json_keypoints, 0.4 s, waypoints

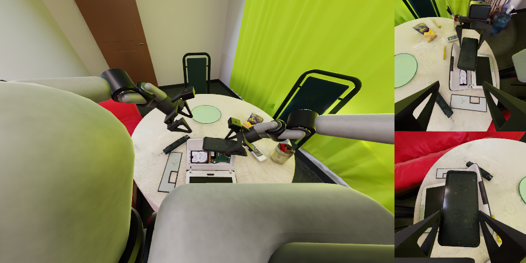R 359 -69 210, 8 69 -72, 99 -12 0, 77. L 398 96 308, 0 -68 -73, -100 0 0, 89. Base. Camera 61 61 602, 70 1 -71, 0 -100 -1
{"right": {"points": [348.8, -152.2, 296.5, 310.3, -63.5, 210.5, 406.7, -74.9, 210.3]}, "left": {"points": [398.1, 178.1, 395.8, 343.5, 95.9, 308.5, 452.4, 96.0, 308.1]}, "base": [0.0, 0.0, 0.000]}

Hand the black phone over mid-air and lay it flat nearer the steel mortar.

{"right": {"points": [242.2, -266.1, 239.3, 250.7, -178.0, 153.5, 302.3, -201.2, 153.3]}, "left": {"points": [398.2, 178.2, 395.8, 343.0, 96.1, 308.5, 453.0, 96.2, 308.1]}}
